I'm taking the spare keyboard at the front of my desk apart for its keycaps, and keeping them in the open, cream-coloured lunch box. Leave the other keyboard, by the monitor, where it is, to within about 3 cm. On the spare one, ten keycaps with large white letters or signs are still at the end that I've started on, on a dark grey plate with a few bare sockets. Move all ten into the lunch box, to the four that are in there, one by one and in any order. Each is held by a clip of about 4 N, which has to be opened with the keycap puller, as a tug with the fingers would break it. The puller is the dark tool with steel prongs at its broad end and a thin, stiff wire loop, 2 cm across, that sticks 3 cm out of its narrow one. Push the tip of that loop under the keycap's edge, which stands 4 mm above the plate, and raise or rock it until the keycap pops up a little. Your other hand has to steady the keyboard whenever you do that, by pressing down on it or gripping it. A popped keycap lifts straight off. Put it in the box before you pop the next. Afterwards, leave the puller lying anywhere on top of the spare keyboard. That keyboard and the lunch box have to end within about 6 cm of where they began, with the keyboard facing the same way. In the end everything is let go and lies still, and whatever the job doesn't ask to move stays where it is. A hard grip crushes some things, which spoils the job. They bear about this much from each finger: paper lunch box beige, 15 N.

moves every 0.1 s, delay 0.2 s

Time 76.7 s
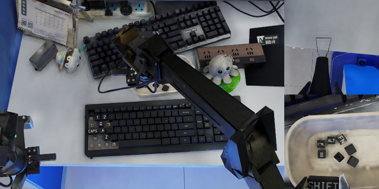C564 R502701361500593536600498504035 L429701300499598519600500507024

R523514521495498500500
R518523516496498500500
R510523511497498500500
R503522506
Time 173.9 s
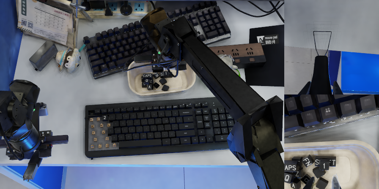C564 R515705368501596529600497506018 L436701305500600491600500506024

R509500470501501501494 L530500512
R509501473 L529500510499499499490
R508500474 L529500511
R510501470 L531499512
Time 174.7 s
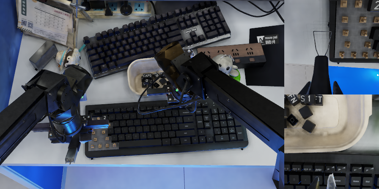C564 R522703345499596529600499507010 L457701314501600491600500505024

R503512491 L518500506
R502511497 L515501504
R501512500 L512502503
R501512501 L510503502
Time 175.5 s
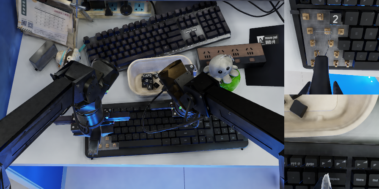C564 R524711340499595530600499508000 L469702318500600491600500506024

R502512500 L504507501
R502509500 L503505500
R502507500 L503503500
R502507499 L502501499
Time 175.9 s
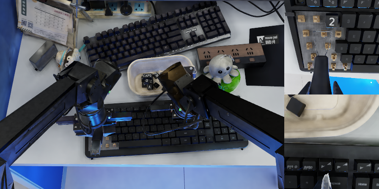C564 R524713340499595530600499508000 L470703319500600491600500506024

R502507499 L502501499
R503507499 L502501499
R503507499 L502501499
R502506499
R502506499
R502506499
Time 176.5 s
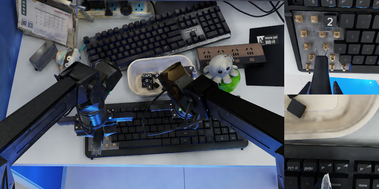C564 R523713340498595531600499507000 L470703319501600491600500507024

R502506499
R502506499
R502506499 L500502499
R502507499 L501504498499500500490
R502507499 L501505499
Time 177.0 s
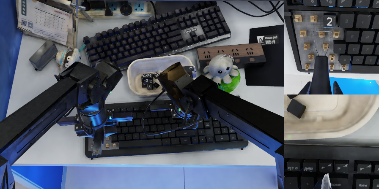C564 R523713340499595531600499507000 L470704319501600491600500507024

R502507499 L501507500
R502507499 L500506501
R502507498 L500505501
R502507498 L500504501
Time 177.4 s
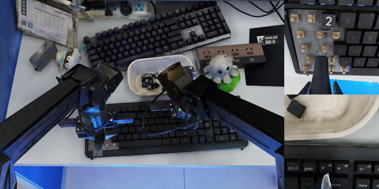C564 R523713340499595531600499507000 L471706318501599490600500507024

R502507499 L500503501
R502507498
R502507498
R502507498
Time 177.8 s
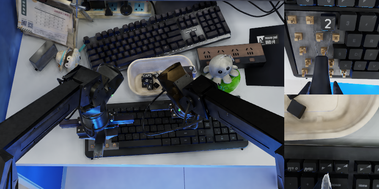C564 R523713340499595532600499507000 L471707318501599490600500507024

R502507498
R502507498
R502507498
R502507498
R502507498 L499500502
R502507498 L499500503
R502507498 L499500504
R502507498 L499501505
R502507498 L499501505
R502507498 L499501504
R502507498 L498501502500500500490
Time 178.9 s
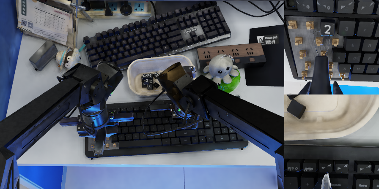C564 R523713340499595532600499507000 L471707320501599490600499508024

R502507498 L498502502501500498490
R502507498 L497501502501500495490
R502507498 L496501502501500493490
R502507498 L497500502501500492490
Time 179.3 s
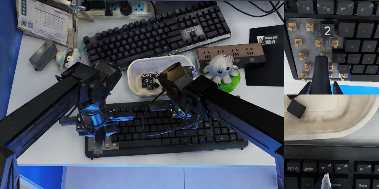C564 R523713340499595532600499507000 L471707320504599489600497508024

R502507498 L497500503502501492490
R502507498 L496500503502501492490
R502507498 L496500502502500492490
R502507498 L498500502502500496490
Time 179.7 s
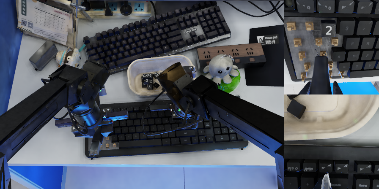C564 R523713340499595532600499507000 L470707320515598489599486508024

R502507498 L499500502
R502507498 L499501500501501504490
R502507498 L500501498501501507490
R502507498 L501501495501500509490
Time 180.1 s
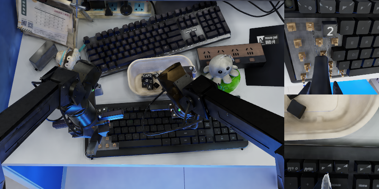C564 R523713340499595532600499507000 L469707320520597490598481508024

R502507498 L501500492500499510490
R502507498 L501498492499499510490
R502507498 L501497493499500509490
R502501498 L500493496499500507490
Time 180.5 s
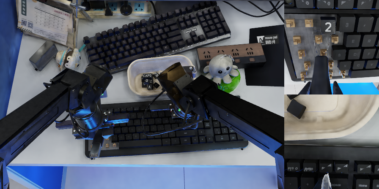C564 R523713340499595532600499507000 L470708319511599491599489507024

R502495498 L499490497499499506490
R491487496499501499521 L499487496499499504490
R479478495501501500521 L498486496
R476479494502500500515 L498487497
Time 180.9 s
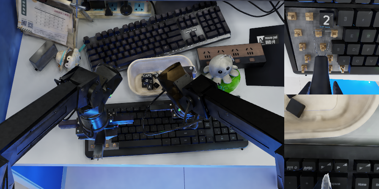C564 R524713340499595531600498507000 L471706318503600490600498507024

R475490495502501499500 L484491494
R473498497503502499500 L470494490
R467500497504501499500 L462496488
R476498499503501500500 L473497492
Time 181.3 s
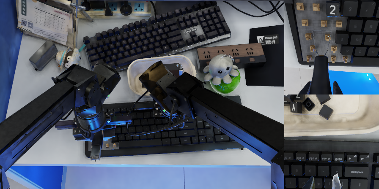C564 R515707339499594533600499507021 L470702316502599489600499508024

R476498500503501500500 L474498492
R473498500504501499500 L469499490
R467499498505501499500 L463498488
R475499498503501499500 L473498491
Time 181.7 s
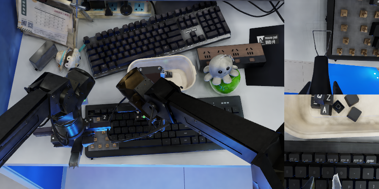C564 R502707338499593538600498507021 L456702311502599489600499509024

R477499500503502500500 L473498491
R473498500504502499500 L468499489
R467498498505501499500 L463498488
R476499497504500499500 L473498491
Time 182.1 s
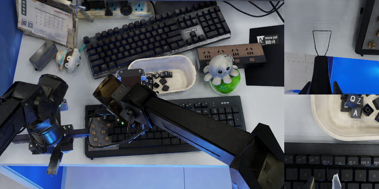C564 R491708338499591542600498506021 L445702307502599489600499509024

R481499499503501499500 L487499495
R481498501503501499500 L496499497
R481498499503501499500 L499499498
R484498498503501499500
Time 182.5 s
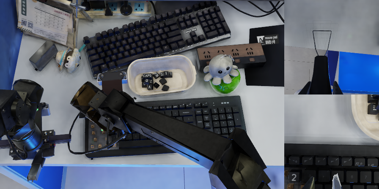C564 R480708337499589546600498506021 L436701304501599490600499509024

R488498499
R491498500
R493498500502500499500
R496497500
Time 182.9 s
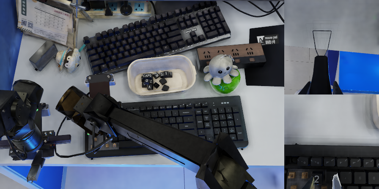C564 R474708337499588548600498506021 L436701304501599490600499508024

R498500500
R499503500
R500505500
R499505500
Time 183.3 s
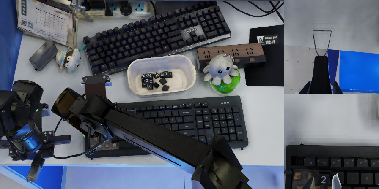C564 R471709337499587549600497506021 L436701304501599490600499508024

hold
hold
R500498500
R500498500
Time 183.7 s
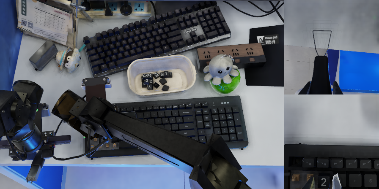C564 R471711337500587549600497506021 L436701304501599490600499508024

R500498500
hold
hold
hold
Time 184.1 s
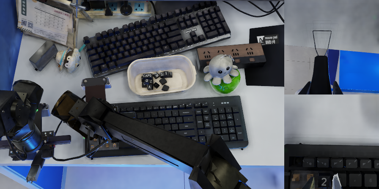C564 R471711337500587549600497506021 L436701304501599490600499508024

R500503500
R500507500
R500507500
R499506500
R499504501
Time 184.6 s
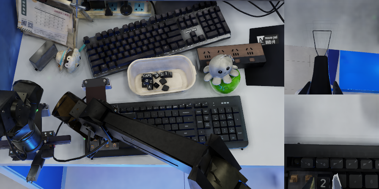C564 R471712336500587549600496506021 L436701304501599490600499508024

R500502501
hold
hold
R500501500500500500489
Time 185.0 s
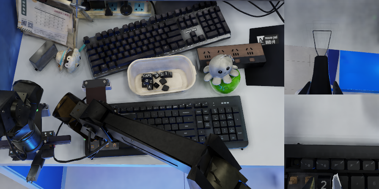C564 R471713337500587550600497506021 L436701304501599490600499508024

R500501500500500500489
R500500500500500500494
hold
R500499500
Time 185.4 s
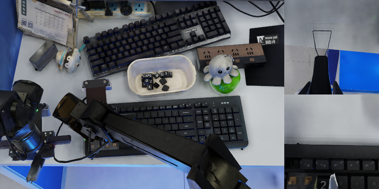C564 R471713337500587550600497506014 L436701304501599490600499508024

R500498500
R500495500500500501506
R500493500
R500490500
R500487499
R500489499
R500492500
R500494500
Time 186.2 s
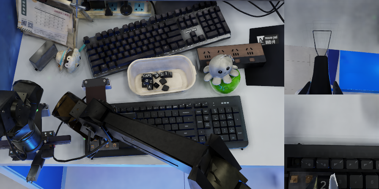C564 R471712337500587550600497506014 L436701304501599490600499508024

R500494500
R500494500
R500495500
R500496500
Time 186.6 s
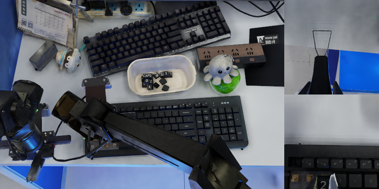C564 R471711337500587550600497506014 L436701304501599490600499508024

R500498500
hold
hold
hold
